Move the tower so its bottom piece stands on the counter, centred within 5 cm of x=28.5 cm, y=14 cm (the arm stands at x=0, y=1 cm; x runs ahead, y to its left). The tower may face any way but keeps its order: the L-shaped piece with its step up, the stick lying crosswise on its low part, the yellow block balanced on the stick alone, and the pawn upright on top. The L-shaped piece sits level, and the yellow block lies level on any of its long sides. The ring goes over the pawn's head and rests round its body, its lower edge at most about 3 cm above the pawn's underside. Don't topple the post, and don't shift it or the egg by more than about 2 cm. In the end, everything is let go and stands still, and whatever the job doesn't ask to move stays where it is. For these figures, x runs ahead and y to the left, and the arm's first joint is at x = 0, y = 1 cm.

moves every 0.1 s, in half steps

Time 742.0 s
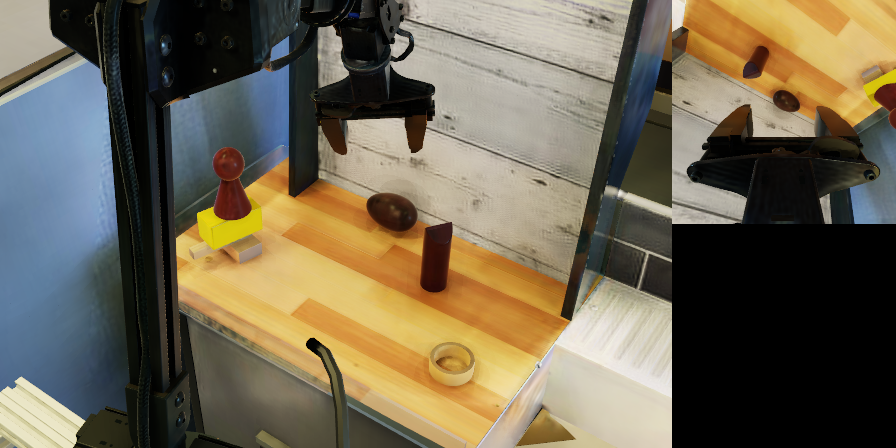C538 R508605413514595529401512510056

R509512489498508500500
R517526475494514501500
R525540462492524503500
R532552451489532506500
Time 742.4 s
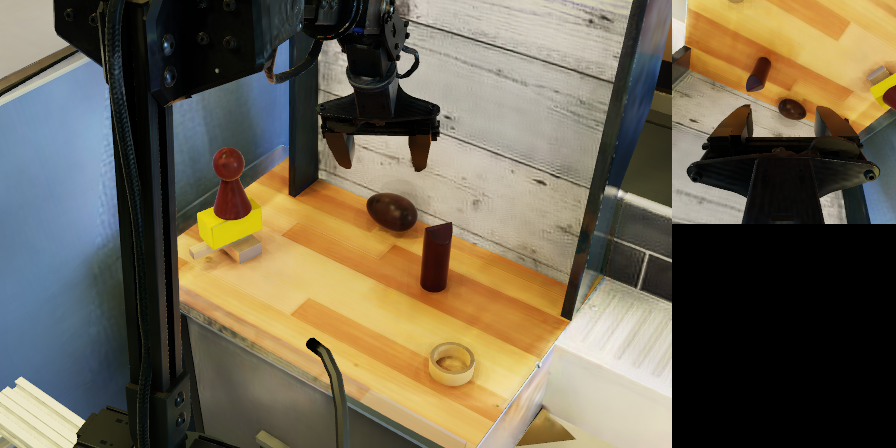C538 R510609409515595526403509522056

R525536462490522503500
R522532467490522503500
R523538462491532505500
R525544458489534510500
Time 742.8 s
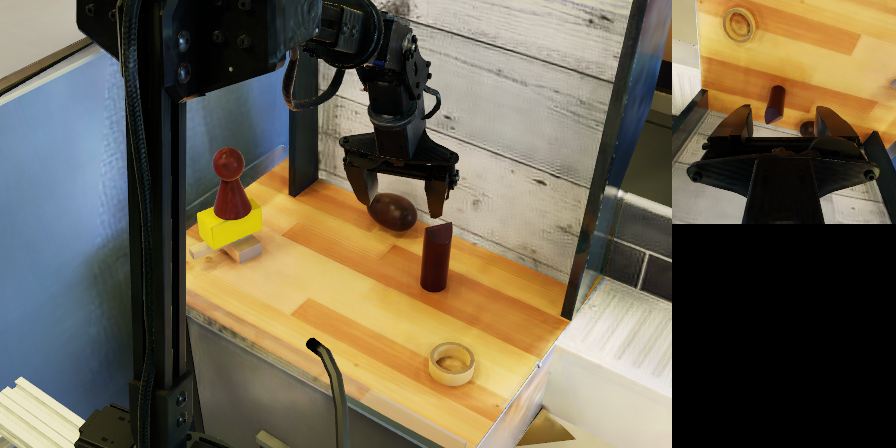C538 R514616403515597517409507540056

R524544456489536510500
R524544456491538509500
R523544459491536511500
R525546458492536513500
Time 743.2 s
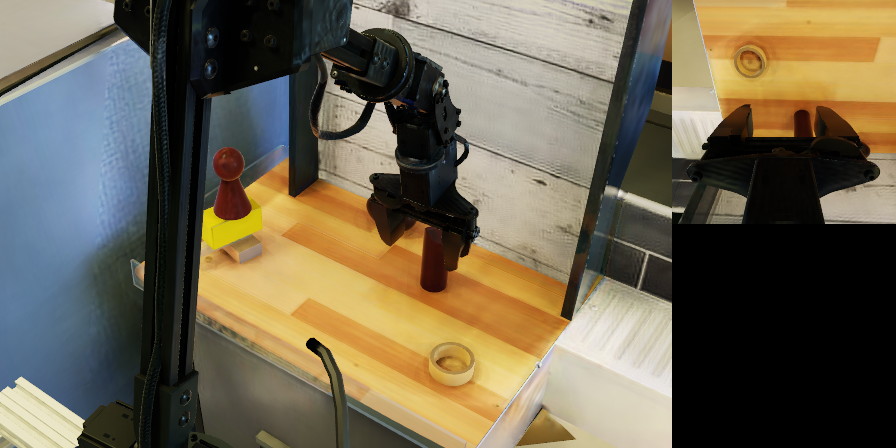C538 R519624397512599508421504561056

R524548456492538513500
R521548459494536513500
R519546463495530511500
R513542466495526509500
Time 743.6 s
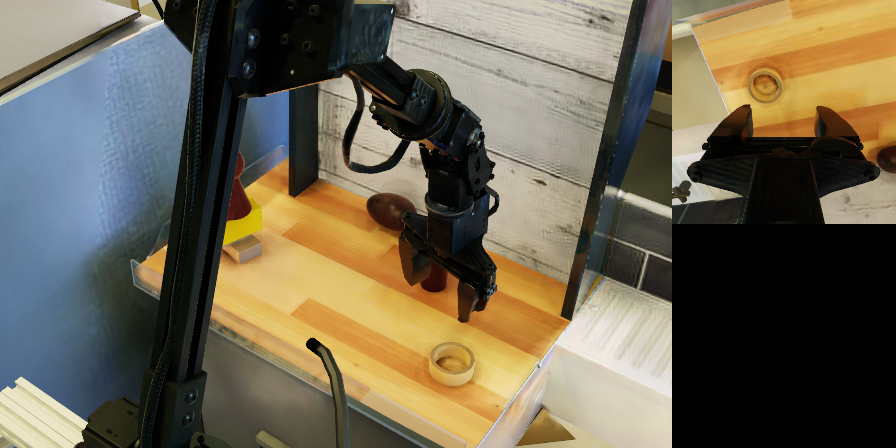C538 R523632391506600503436501577056

R510538470495522509500
R505526479497512506500
R504522485499510504500
R504522485498510502500
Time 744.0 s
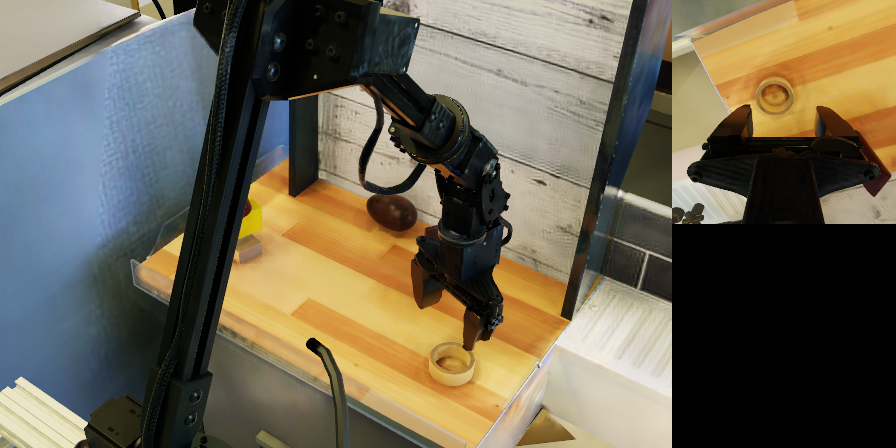C538 R524637389503600502443500582056

R502520486498508502500
R500518488
R499518490
R497518492
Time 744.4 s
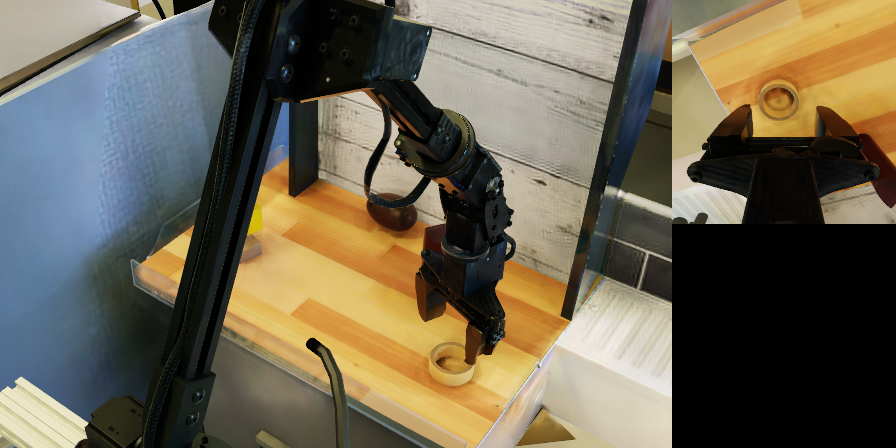C538 R525640388503600502445500583056

R497512490
R497512492
R497514494
R497512492
